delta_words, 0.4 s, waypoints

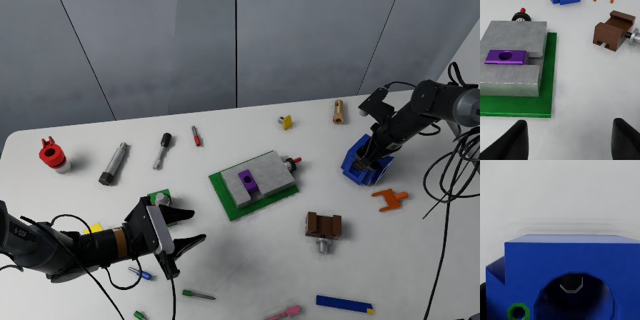R 301 643 447, -18 97 16, 70 1 71, 87. L -91 606 250, 82 42 40, 45 -2 -89, 52. Camera 710, 0 83 55, 100 0 0

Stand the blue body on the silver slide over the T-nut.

R right 4 up 27 away 5 tipaway 1 cw 1 close 41 L right 0 tipaway 0 close 1
